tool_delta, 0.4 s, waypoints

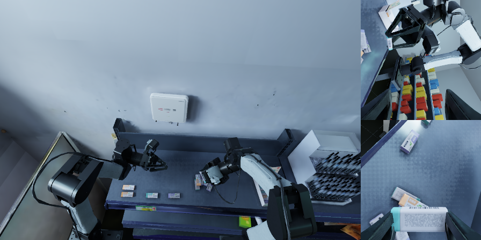R 136 781 358, -67 74 0, -45 -42 79, 52. L -52 714 373, 97 0 -24, -6 -97 -25, 57. Camera 887, 2 75 67, 100 -3 0

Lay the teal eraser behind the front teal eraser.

R572540514460557462489 L503499516501503561499
